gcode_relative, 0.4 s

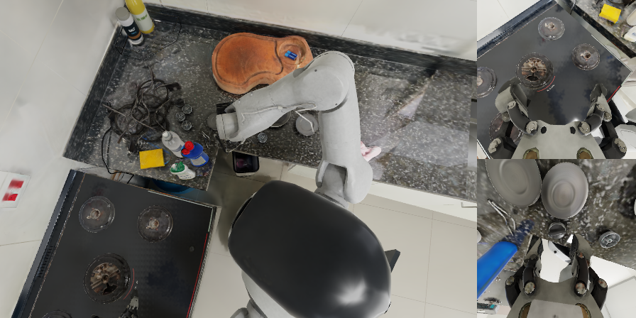R 380 -238 53, 11 -11 -99, -70 -71 0, 54. L 354 447 179, 74 -32 -59, -37 -93 4, 120. Camera 197 -8 1010, 11 -17 -98, -83 -56 0

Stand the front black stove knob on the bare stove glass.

T1 G91 G1 X1.6 Y-1.0 Z-11.4 A0.0 B-0.1 C-0.2 S54.5
